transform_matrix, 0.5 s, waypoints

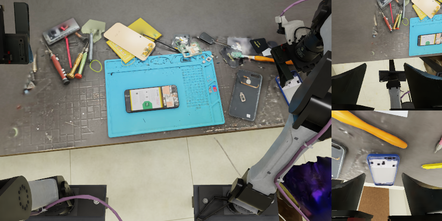R 347 -421 40, -2 1 -100, 36 -93 -1, 87. L 267 280 319, 47 3 -88, 1 -100 -2, 87. Camera -1 0 852, 29 -4 -96, 0 -100 5
right matrix: 0.935 0.355 -0.015 0.347 0.355 -0.935 0.007 -0.421 -0.012 -0.012 -1.000 0.040; gripper: 0.087
left matrix: 0.883 0.012 0.468 0.267 -0.001 -1.000 0.026 0.280 0.468 -0.023 -0.883 0.319; gripper: 0.087

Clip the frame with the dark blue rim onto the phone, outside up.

right matrix: 0.936 0.352 0.030 0.340 0.352 -0.936 -0.011 -0.427 0.024 0.021 -0.999 0.041
